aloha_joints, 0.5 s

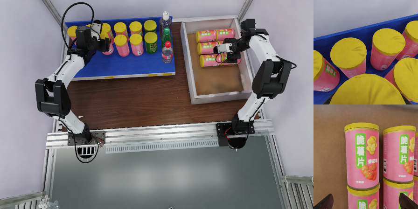R joints -5 106 85 -56 -21 -96, 399 -375 117, 25 34 -91, 96 1 27, 84. L joints -12 100 74 -9 7 4, 492 272 190, 77 -29 -56, -35 -94 1, 68. Camera -181 21 1031, 32 -1 -95, -6 -100 -1
[-0.218, 1.742, 1.286, -0.151, 0.119, 0.072, 0.73, -0.088, 1.848, 1.485, -0.978, -0.371, -1.676, 0.91]

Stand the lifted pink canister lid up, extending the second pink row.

[-0.218, 1.736, 1.271, -0.152, 0.095, 0.070, 0.62, -0.092, 1.859, 1.462, -0.983, -0.378, -1.688, 0.90]
